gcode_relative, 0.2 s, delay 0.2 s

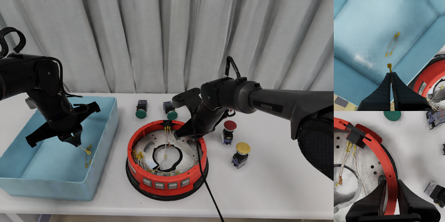R 451 -100 62, 32 12 -94, 47 -88 5, 17. L 373 209 129, 14 -3 -99, 61 -79 11, 2. Camera -2 -16 552, 75 0 -66, -1 -100 -1

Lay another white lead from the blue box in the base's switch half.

T1 G91 G1 X0.0 Y0.0 Z0.0 A0.0 B0.0 C0.0 S12.7
T2 G91 G1 X1.3 Y-58.8 Z-2.9 A0.0 B-1.2 C-5.1 S0.0
